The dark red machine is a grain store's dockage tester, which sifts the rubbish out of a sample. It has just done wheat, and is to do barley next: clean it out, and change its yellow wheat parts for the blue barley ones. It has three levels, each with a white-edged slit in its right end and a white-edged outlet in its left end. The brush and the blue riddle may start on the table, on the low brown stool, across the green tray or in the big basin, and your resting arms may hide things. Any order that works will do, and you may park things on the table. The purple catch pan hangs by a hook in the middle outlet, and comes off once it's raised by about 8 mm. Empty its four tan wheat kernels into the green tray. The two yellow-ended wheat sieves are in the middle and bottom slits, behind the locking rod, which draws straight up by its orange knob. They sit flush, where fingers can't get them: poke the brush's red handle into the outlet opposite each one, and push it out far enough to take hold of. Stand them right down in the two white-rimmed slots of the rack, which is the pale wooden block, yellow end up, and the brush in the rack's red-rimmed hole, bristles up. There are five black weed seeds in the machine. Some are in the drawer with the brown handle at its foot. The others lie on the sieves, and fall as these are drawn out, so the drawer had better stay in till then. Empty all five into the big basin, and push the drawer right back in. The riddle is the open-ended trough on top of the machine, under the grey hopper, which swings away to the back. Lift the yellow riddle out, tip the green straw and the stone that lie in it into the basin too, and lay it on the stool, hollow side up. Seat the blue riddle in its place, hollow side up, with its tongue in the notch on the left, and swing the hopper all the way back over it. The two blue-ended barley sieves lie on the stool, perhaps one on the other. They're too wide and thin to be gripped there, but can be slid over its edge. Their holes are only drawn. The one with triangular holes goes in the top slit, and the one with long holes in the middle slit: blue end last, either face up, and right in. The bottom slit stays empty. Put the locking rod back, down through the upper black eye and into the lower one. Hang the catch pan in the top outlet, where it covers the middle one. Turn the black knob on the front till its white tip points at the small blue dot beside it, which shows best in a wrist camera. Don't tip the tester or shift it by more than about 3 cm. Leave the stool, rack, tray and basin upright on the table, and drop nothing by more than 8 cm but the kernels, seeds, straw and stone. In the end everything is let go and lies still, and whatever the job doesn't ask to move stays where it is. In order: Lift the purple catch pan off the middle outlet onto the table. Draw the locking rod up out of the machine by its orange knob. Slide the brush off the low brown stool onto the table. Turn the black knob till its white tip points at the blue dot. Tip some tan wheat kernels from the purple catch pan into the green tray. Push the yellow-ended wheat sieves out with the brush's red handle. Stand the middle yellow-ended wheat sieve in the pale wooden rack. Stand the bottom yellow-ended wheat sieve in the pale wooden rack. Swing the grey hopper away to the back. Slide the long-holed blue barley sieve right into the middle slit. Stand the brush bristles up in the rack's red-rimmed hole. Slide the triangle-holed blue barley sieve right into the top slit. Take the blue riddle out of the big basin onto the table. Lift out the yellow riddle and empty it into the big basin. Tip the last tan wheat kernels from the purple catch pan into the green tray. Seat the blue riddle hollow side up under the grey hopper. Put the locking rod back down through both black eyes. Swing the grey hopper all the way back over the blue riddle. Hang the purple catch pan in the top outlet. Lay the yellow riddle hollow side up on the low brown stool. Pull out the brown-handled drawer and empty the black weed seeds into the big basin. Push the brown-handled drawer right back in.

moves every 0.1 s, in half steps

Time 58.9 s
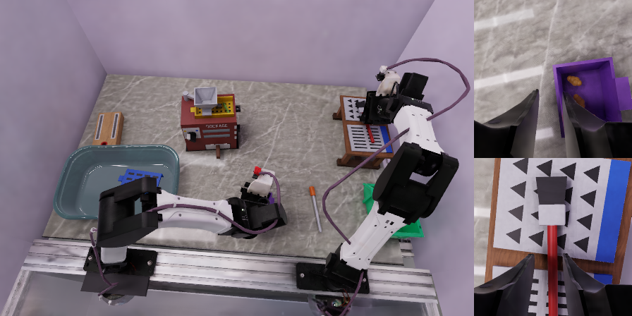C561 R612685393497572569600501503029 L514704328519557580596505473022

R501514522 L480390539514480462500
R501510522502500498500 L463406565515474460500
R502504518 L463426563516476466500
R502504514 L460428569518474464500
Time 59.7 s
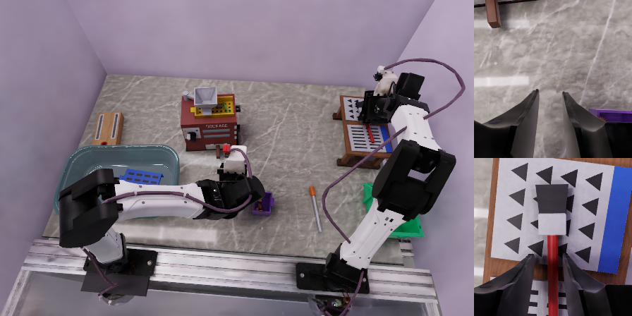C561 R612686395497572570600501503029 L501693342514550586599490490022

R501504508 L467422564523478461500
R501504506 L450424572523476461500
R500504502 L435424578523474461500
R500504498 L434424574523476461500
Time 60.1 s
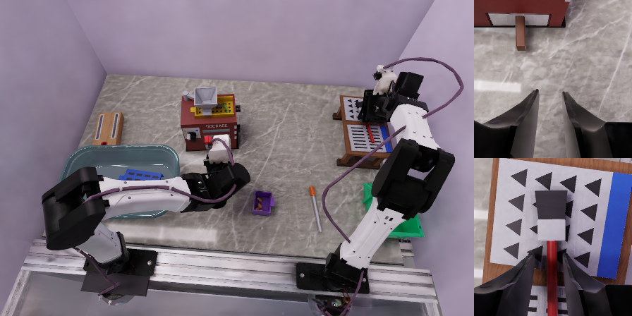C561 R613686397498571570600500503029 L492690350508544589598482500022

R500504498 L435430566523480461500
R500504498 L434448552520486465500
R500504498 L434462540518492470500
R500504498 L441468531517496474500
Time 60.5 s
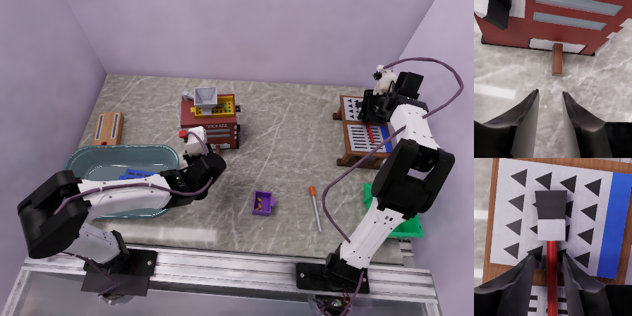C561 R613686397498571570600500503029 L478690357503541591597475508022

R500504498 L465464524517500476500
R500504498 L476462521517502476500
R500504498 L484464518517504478500
R500504498 L480466515516502480500
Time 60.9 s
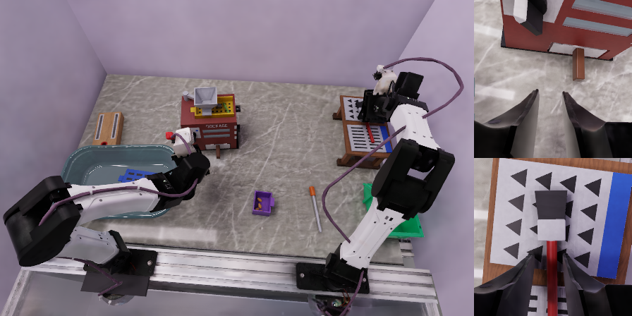C561 R613686397498571570600500503029 L470693358503540591596474508022

R500504498 L484464516516502480500
R500504498 L490460515516502480500
R500504498 L494460515516502480500
R500504498 L496460515516502482500
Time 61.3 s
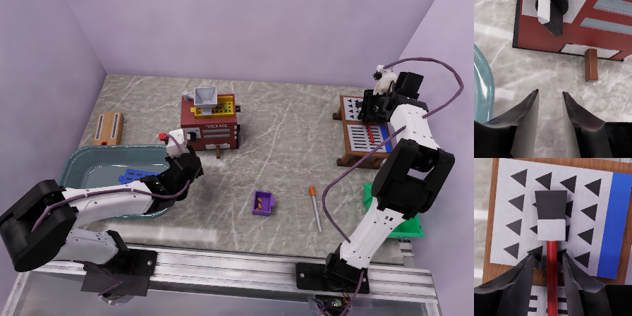C561 R613686397498571570600500503029 L466694358504540591596473508022

R500504498 L496460515516500482500
R500504498 L496460515516500482500
R500504498 L496460515516500482500
R500504498 L500458514516500482500
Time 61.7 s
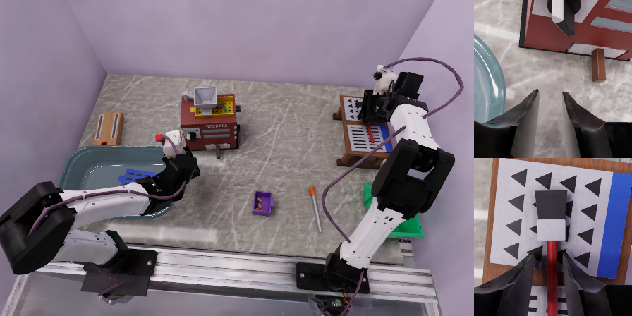C561 R613686397498571570600500503029 L464695358504541591596472508022

L506454515516500482500
R500504498 L510452515516500482500
L510452515516500484500
L510454515516500484500
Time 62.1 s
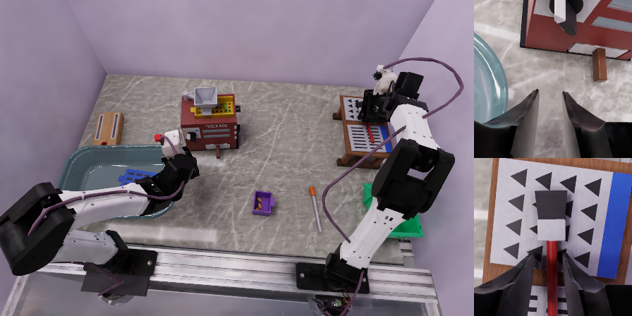C561 R613686397498571570600500503029 L464695358505540591596472507022

L510454515516500484500
L508458515514498484500
L507470511511500489500
L505486505505500493500
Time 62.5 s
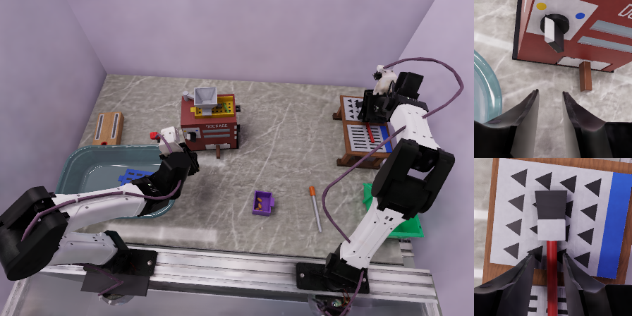C561 R613686397498571570600500503029 L464690360507534594594465506022

L504496502
hold
hold
L500504498
hold
hold
L500504498
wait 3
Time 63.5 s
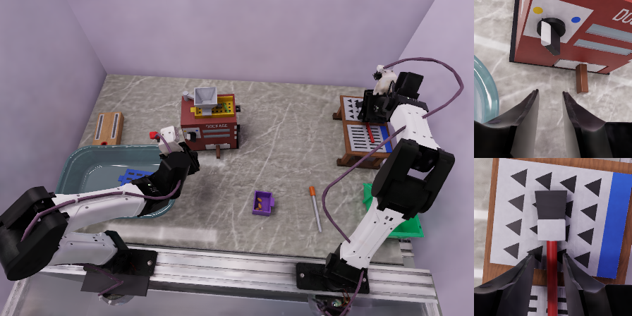C561 R613686397498571570600500503029 L465689360507533594593464505022

R500502498500500500470 L497502529500500500514
R500502498500500500470 L497502559500500500514
R500502496500500500480 L498500571500500500510
R498502496498500500491 L507490578
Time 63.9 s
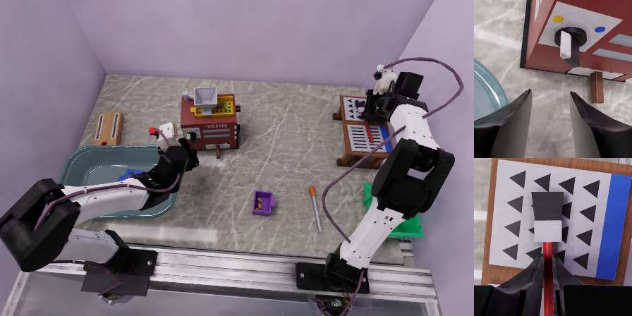C561 R613686397498571571600500503009 L462693365504537593594467509036

R498502496498500500491 L521470576509506495500
R497502494498500500491 L519468560509506495500
R497502494 L517472542510506497500
R495472493 L517472526510506497500
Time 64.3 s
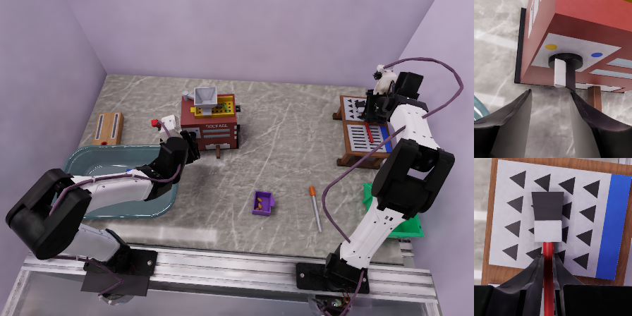C561 R613686397498571571600500503009 L462693371506537593594466507036

R491442491 L515468524510502497500
R489428489498498502491 L515470524510502497500
R467420476500496500491 L513472525510500497500
R446416470508492499491 L511472523509500495500
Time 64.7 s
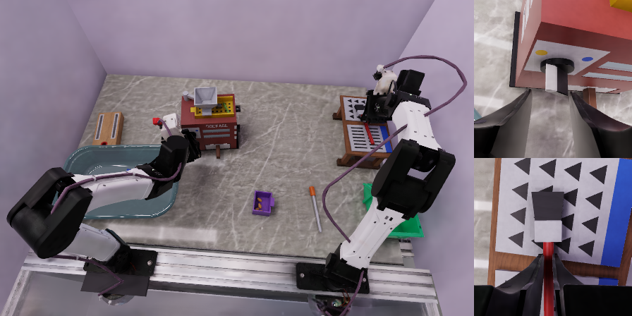C561 R611685394496575566600502503009 L464691372508535593594465505036

R432412468514492496491 L506478517508498497500
R416418456514490496491 L499492506
R418422457518490496491 L498504498
R425430461522492495491 L498508496
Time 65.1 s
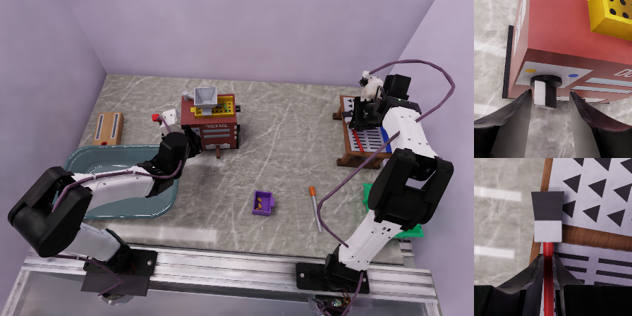C561 R598685385491578562600504509009 L465689374509532594593464504036

R453428481523496493491 L498508496
R452432488525496493491 L498508496
R448434490527494493491 L498506496
R437440479528494495491 L498504496
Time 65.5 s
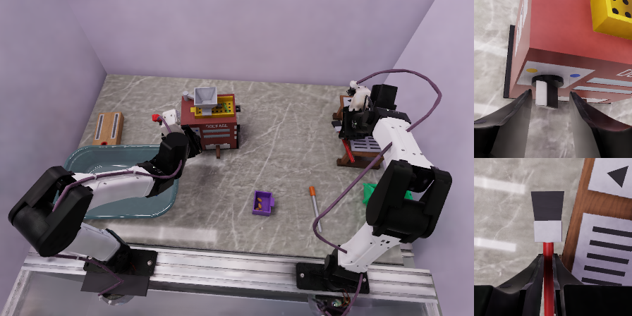C561 R589688376489580559599505512009 L464689374508532594593464505036

R453426494530494494491 L498504496
R454420502534494494491 L500504496
R452424504534496494491 L500506496
R438438487532494494491 L500504496
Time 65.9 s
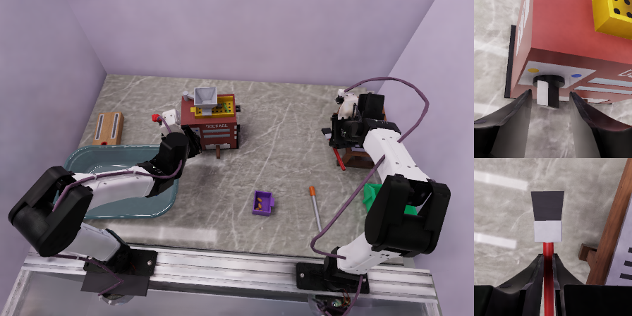C561 R580689370487580559599504516009 L464689374507532594593464505036

R449434498530496496491 L500504496
R450432500532496498491 L500504496
R450434502532498498491
R436444490530496498491
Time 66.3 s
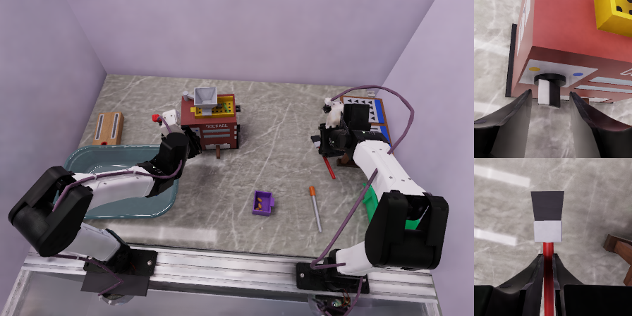C561 R571691364486580558598503520009 L464689374507533594593465505036

R448438500530496498491
R450436502532496500491
R448438502532498500491
R434446490530496500491
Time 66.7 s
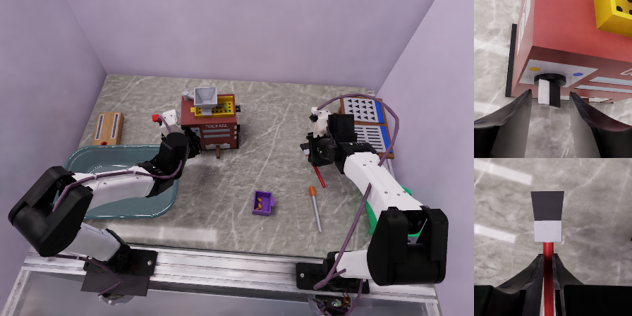C561 R561692357484580558597502524009 L464689374507533594593465505036

R446442500529496503491
R446440502531498504491
R446444502531500504491
R430450490529498505491
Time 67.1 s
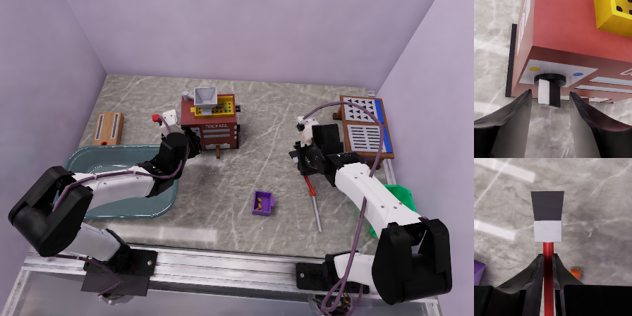C561 R552694351482580557596501528009 L464689374507533594593465505036

R442446501529498507491
R444444505529502507491
R442446503529502509491
R426452491529500509491
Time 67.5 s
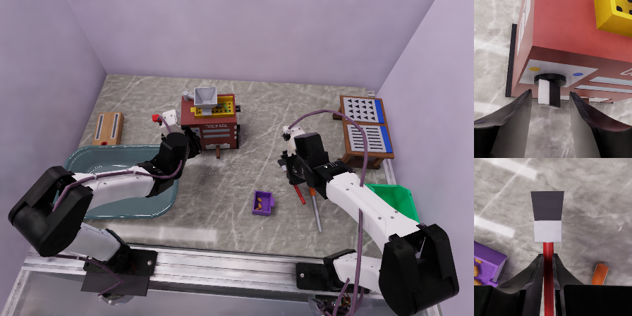C561 R543696345480580557595500533009 L464689374507533594593465505036

R440448501527500511491
R440446503527502511491
R436446504528504513491
R420452491528500513491
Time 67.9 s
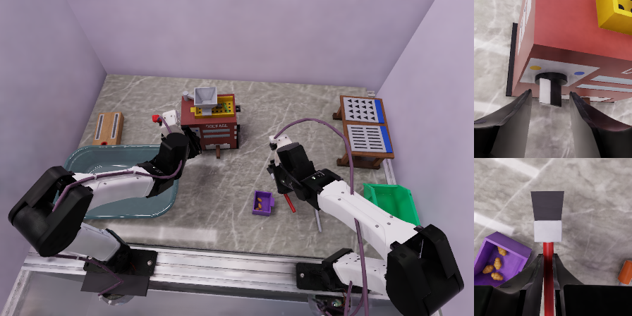C561 R535698339479580557593498536009 L464690374507533594594465505036

R435452498526502513491
R438450501526504515491
R432448502526506517491
R416454492524502517491
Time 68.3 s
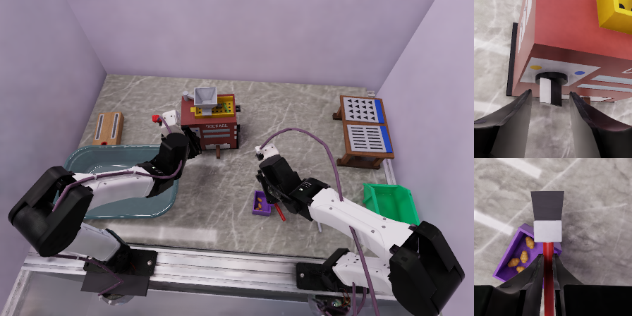C561 R526699333477579557592497540009 L464690374507533594594465505036

R429454498522502517491
R432464500520504516491
R429468498518506516491
R412474486518502516491
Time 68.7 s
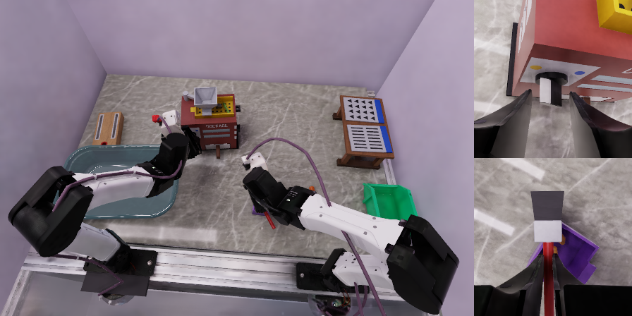C561 R518701327476578557590496543009 L464690374507533594594465505036

R425466495518502518491
R428476503519504520491
R431482510519506522491
R426494507519506522491
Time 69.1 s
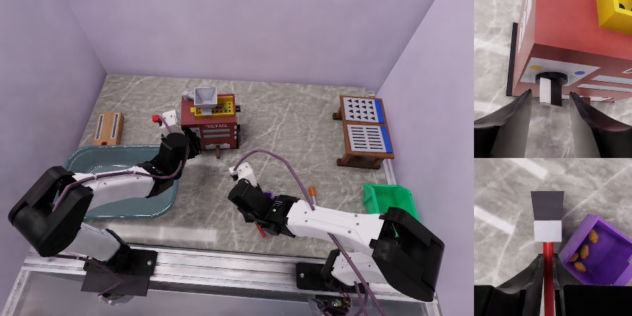C561 R510706322475578557589495546009 L464690374507533594594465505036

R436492508517504520491
R448488518517506520491
R455482528517508522491
R459484529519506522491
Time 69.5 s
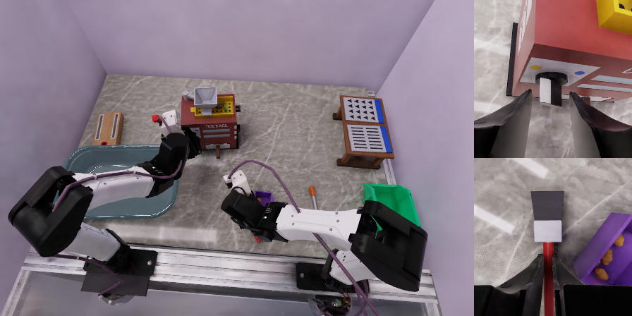C561 R508712320475578557589495546009 L464690374507533594594465505036

R461484525517504520491
R461476525517504520491
R464480522512504519491
R470484518510502517491
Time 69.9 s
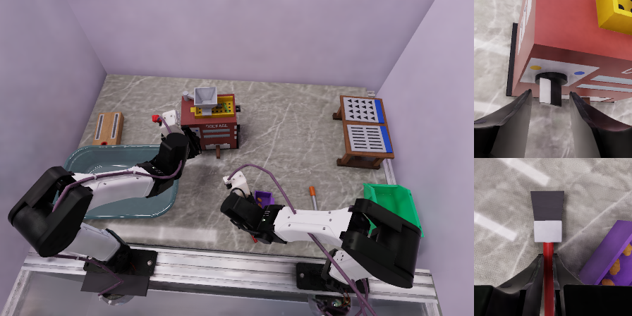C561 R506713321473575560590496544009 L464690374507533594594465505036

R474490515510502515491
R477496513507502511491
R479500511505502509491
R485500508505500507491
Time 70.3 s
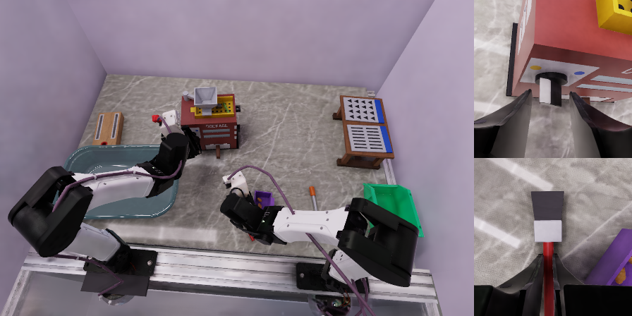C561 R504713322471572563590499544009 L464690374507533594594465505036

R489500505
R492500503
R494500501
R494500501
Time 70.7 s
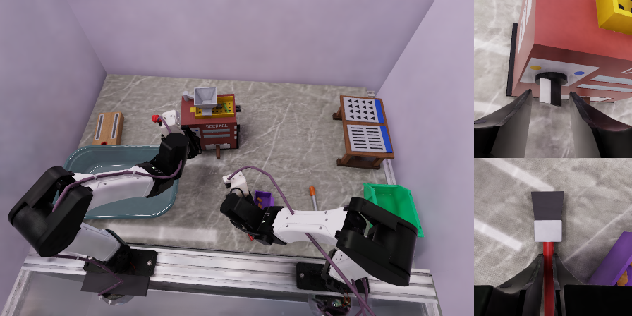C561 R503713323470571563590499544009 L464690374507533594594465505036

R494500501
R494500501
R494500501
R494500501
R496500500
R496500500
R496500500
R496500500
R496500500500500502519 L500500502500500500464
R496500500500500502519 L500500502500500500464
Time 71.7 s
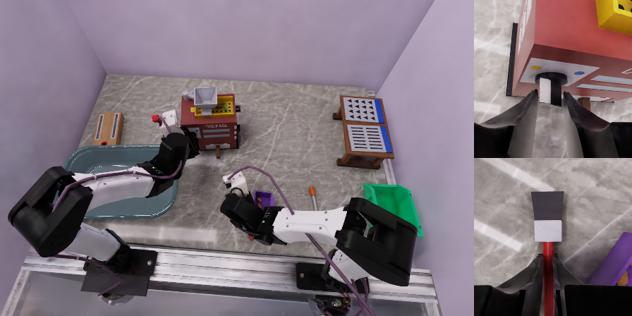C561 R503713323469571564590500544017 L464690374507533594593465505016

R496500500500500500517 L500498502500500500477
L500500500500500500493
L502500500500500500493
L500500500500500500493
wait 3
L504500500498502516493
L506500499498502532493
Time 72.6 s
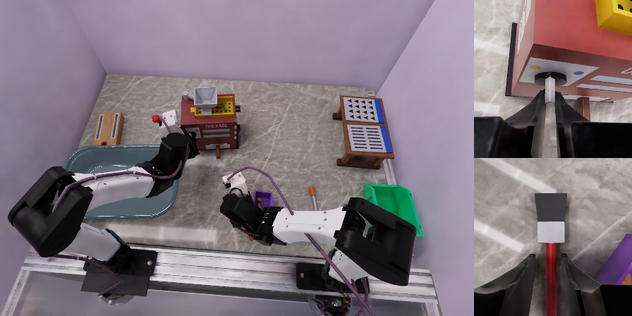C561 R503713323469570564590500544027 L464690374507533594594465505008

R507476491 L502500500496500549493
R512452480 L500500502495500561493
R517424476500506498500 L500500502495500561493
R517396478502510502500 L500500502497500557493
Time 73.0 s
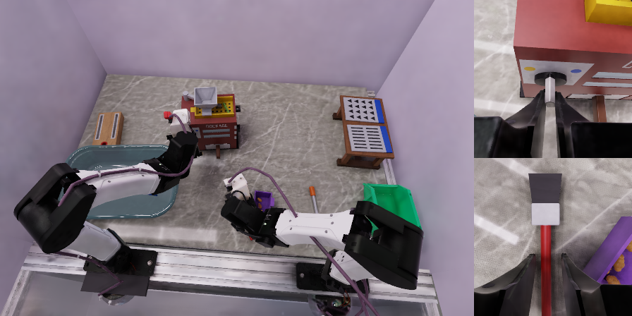C561 R506712319473575561590497544027 L464690374500536593599487505008

R505374491509514509500 L500500502496500553493
R501374508518528514500 L498500502497500555493
R508388513522540513500 L498500502495500561493
R518416514524550511500 L498500502494500565493
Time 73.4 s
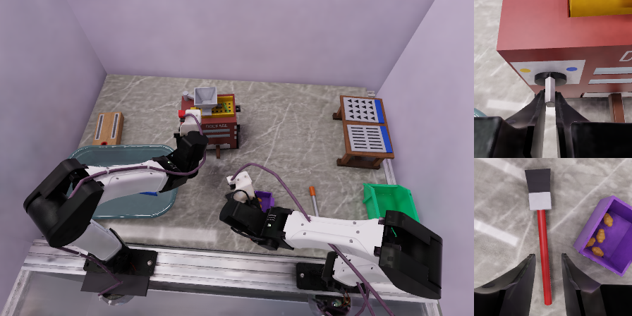C561 R509702316479573565593495536027 L464690374492535593599509505008

R524432515526556513500 L498500502494498567493
R524438519530560515500 L496500500494498569493
R524444519532562516500 L496500500494498567493
R521450522530558517500 L496498502494498563493
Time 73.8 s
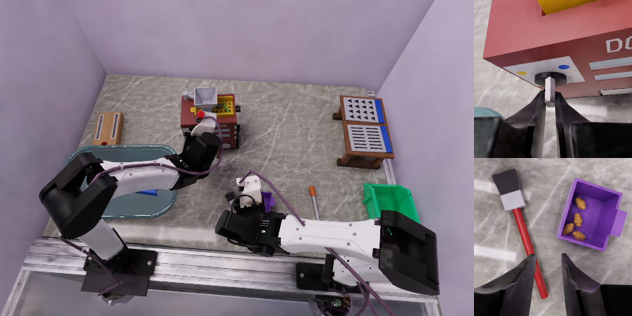C561 R514700314497568573599492512027 L464689374482533593593537505008

R517450520530552517500 L496498502495498559493
R513450521528546517500 L496498502494498553493
R508448519528542515500 L496498500496498549493
R506450519528538515500 L496498502496498547493
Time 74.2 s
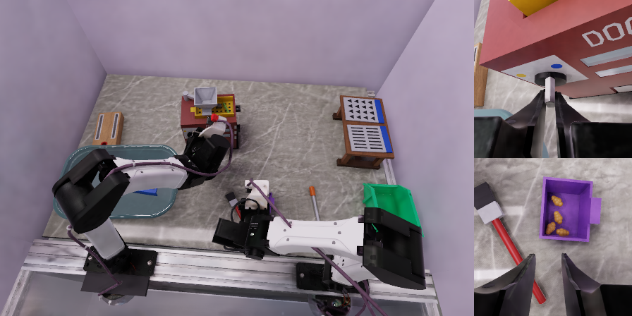C561 R518700314512563577599492491027 L464689374475530592583556504008

R506452517528538513500 L496498502496498547493
R502454518526530513500 L496498502495498541493
R496452517522520513500 L496498502496498531493
R492452517520510514500 L496498502497498523493
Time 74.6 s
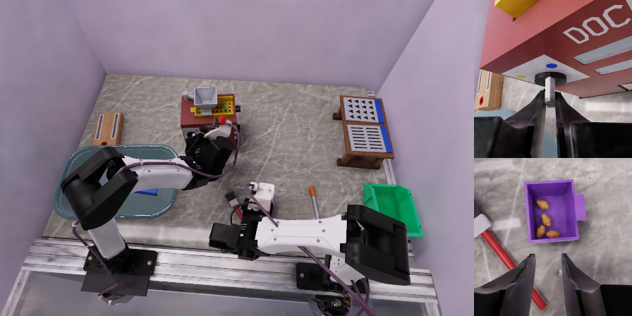C561 R521701314522559578597493478027 L464689374472527592575566503008

R486450518518504512500 L496500502496498517493
R482452518515502510500 L496500502498498516493
R482452516515500510500 L496500502498498514493
R482456514513500510500 L498500502497498512493
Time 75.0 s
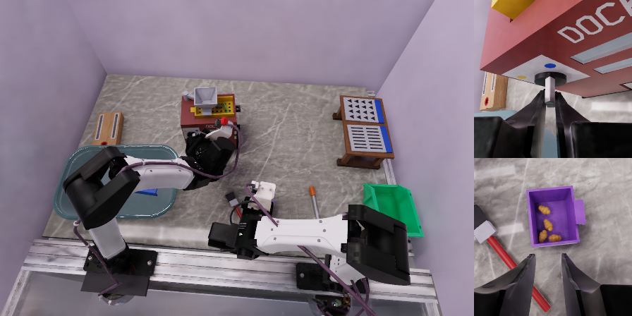C561 R520698315522557579597496476027 L464689374471526592572569503008

R489468511511500509500 L498498502497498508493
R495478507507500505500
R498490502
hold
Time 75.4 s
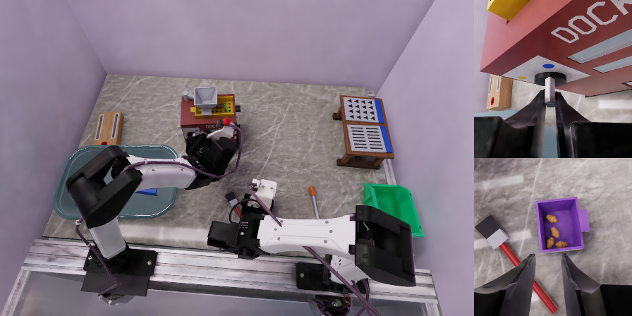C561 R519694316520554582597500476027 L464689374470526592570572502008

hold
hold
hold
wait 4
R478512519500490504494 L502500500502500498520
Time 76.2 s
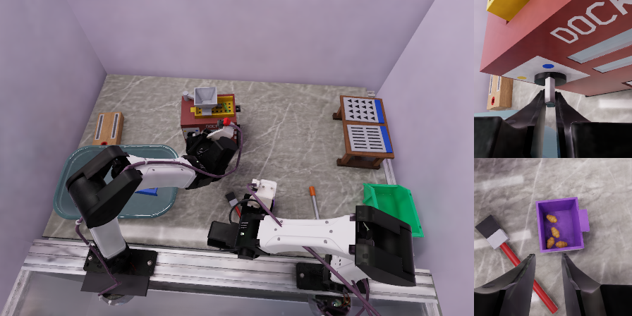C561 R519694316520554582597500476026 L464689374469527591569572502008

R456520539503480508494 L502500500502500498520
R449524548503476510495 L500500500502500498518
R486540550502484502500
R515550544497492494500
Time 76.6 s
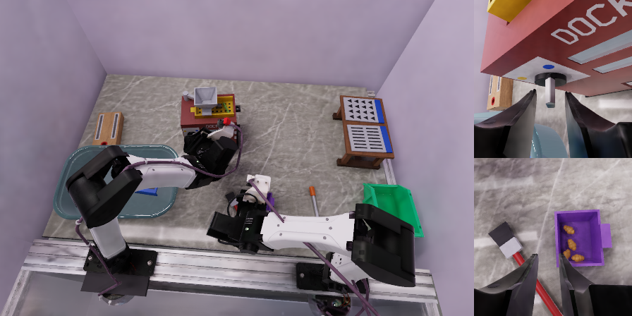C561 R515698322514552584598502483021 L464689374469527591570572502027

R522544530495496495500
R512530517496496497500
R497518504496494500500
R485522512497492504500
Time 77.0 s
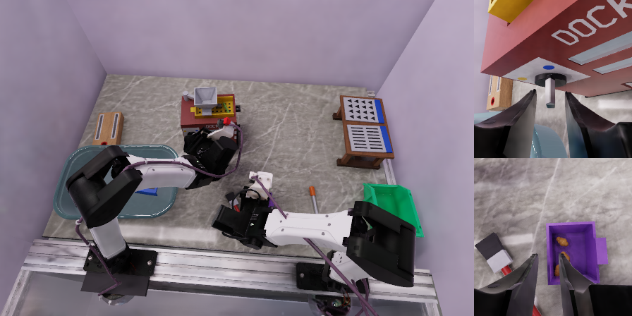C561 R517700326514552584599500483021 L464689374470526592570571503027

R483530522497492506500
R489540527497494506500
R497548527497496504500 L498502498
R504550516494496499500 L498504480
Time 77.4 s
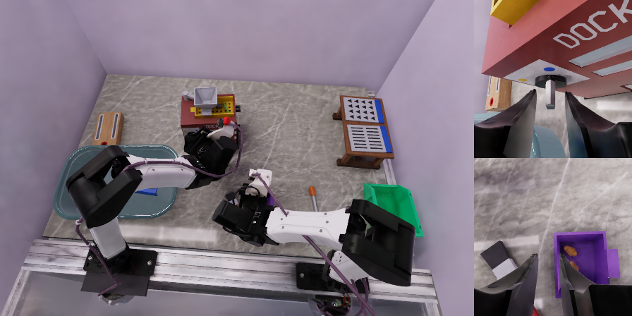C561 R517702329512551585599503484021 L464689374470526592571571503027

R505548507494496497500 L500504468
R502538502494496497500 L499504460
R504536500494498497500 L499498458
R508534499492498497500 L493496463
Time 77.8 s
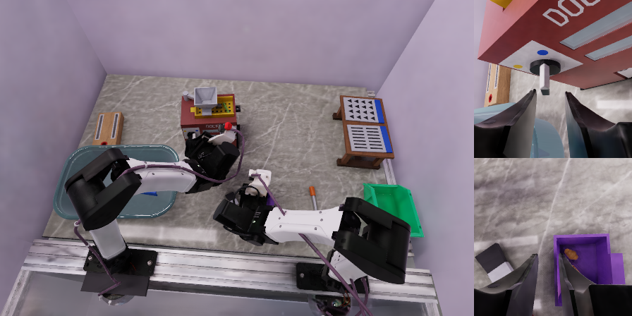C561 R516705330512551585599503484021 L465690370471526592571571502027

R510534499491498495500 L488496467
R512534499492498497500 L486500469
R512534497493498495500 L488500471
R512536497493498495500 L490500469
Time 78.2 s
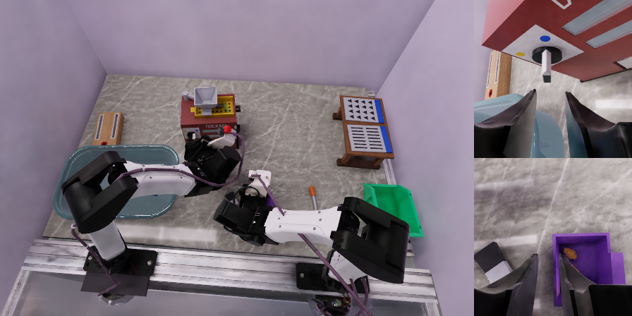C561 R517705330512551585599502485021 L465689367471527592571570502027

R510534497493498495500 L491498473
R512530499494500497500 L487498479
R510528499494500497500 L486498486
R510526499494500497500 L487500490
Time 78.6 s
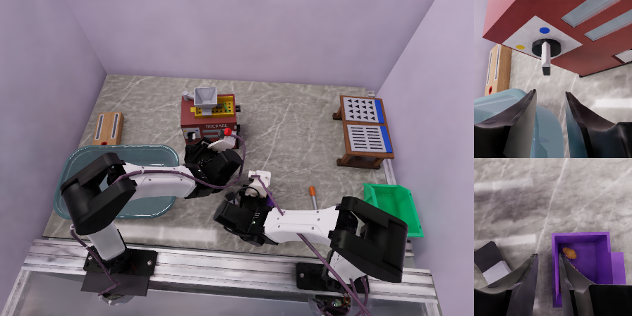C561 R517706330512552585599502485021 L466689365471527592571570502027

R510528499494500497500 L489498489
R508524499494498497500 L489498489
R504516498 L489498491
R498506498 L493498495
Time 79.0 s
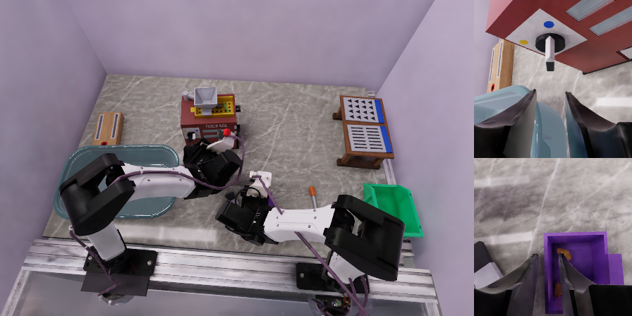C561 R518709330514553584599500484021 L464689364469526591570571503027

R498504498 L498500496
L500500500
hold
hold
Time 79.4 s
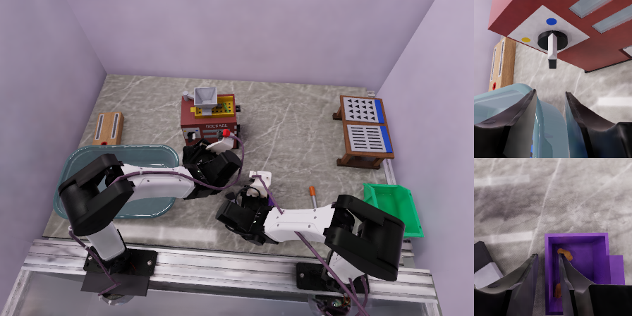C561 R518709330513553584599500485021 L464689364469526591570571503027

hold
R500502498498500500478 L502500502500500500515
R502502498498500500478 L502500502500500500515
R502500498500502500487 L502500502500500500512
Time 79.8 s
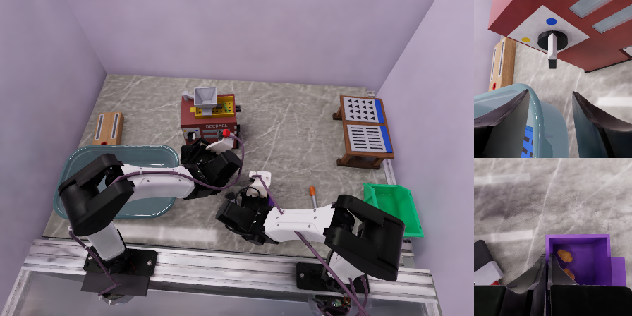C561 R518709330513554583599500485003 L464689364469526591570571503041

hold
hold
hold
hold
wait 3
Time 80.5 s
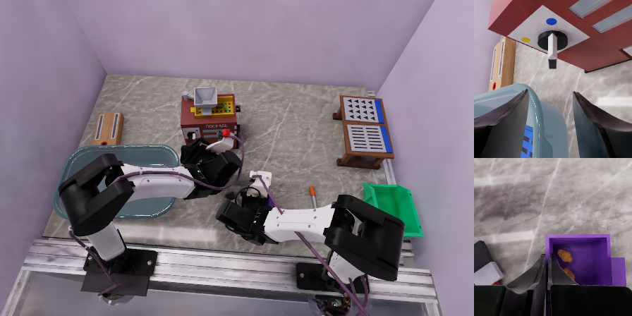C561 R518709330513554583599500484003 L464689364469526591570571503042

hold
R510472499500502498497
R520442496500506496497
R518434498502506498497
